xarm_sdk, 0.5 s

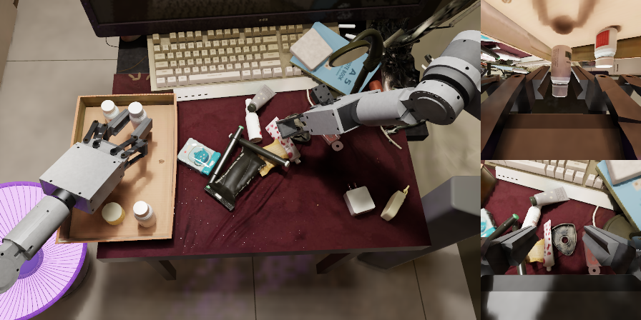R 577 -96 64, 43 28 -86, 43 -90 -8, 68. L 570 219 77, 84 -41 -36, 43 90 -3, 33. Camera 193 61 756, 40 -5 -92, -5 -100 4
right.set_servo_cartesian([577.4, -96.4, 63.7, -174.5, -30.5, 22.6])
right.set_gripper_position(778)
left.set_servo_cartesian([569.6, 219.0, 77.3, -175.5, 68.9, 159.0])
left.set_gripper_position(382)

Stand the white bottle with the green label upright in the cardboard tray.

right.set_servo_cartesian([578.4, -19.2, 80.7, -175.5, -25.1, 6.0])
right.set_gripper_position(779)
left.set_servo_cartesian([568.1, 220.2, 75.0, -175.1, 69.1, 159.5])
left.set_gripper_position(316)
